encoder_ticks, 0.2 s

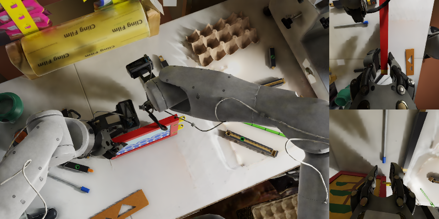R joints 32 -68 -33 -81 40 40 52, 524 -115 63, 25 4 -97, 14 -99 -1, 33. L joints 142 59 -151 -90 -13 -40 -41, 435 27 151, 0 -50 -86, -100 1 -1, 19. Camera 200 2 1063, 28 -12 -95, -39 -92 0
2409,1278,1677,1124,2505,2501,2640,33,3665,2720,334,1024,1899,1593,1581,19

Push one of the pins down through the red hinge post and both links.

2396,1265,1678,1139,2514,2522,2635,34,3665,2720,334,1024,1899,1593,1581,3
